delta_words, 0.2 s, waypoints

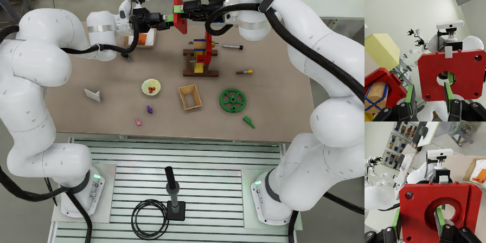R -5 728 718, -95 25 19, 30 87 40, 57. L -22 806 754, 95 -27 -13, -30 -87 -40, 53. Camera 1076, 1 92 38, 100 -1 0

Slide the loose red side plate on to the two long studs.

R right 0 tipaway 0 close 40 L right 12 up 3 near 1 tipaway 0 close 1
